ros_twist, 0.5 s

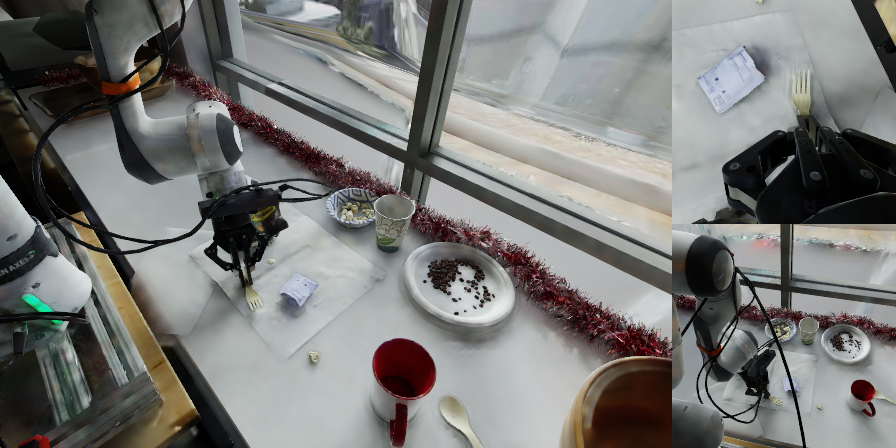R 293 -120 23, -20 -51 -84, -97 24 9, 10. Camera 121 -571 571, 51 55 -66, 74 -67 1

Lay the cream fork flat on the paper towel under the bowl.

twist: {linear: {x: -0.001, y: 0.000, z: 0.000}, angular: {x: 0.00, y: 0.00, z: 0.01}}
gripper: {position: 0.000}
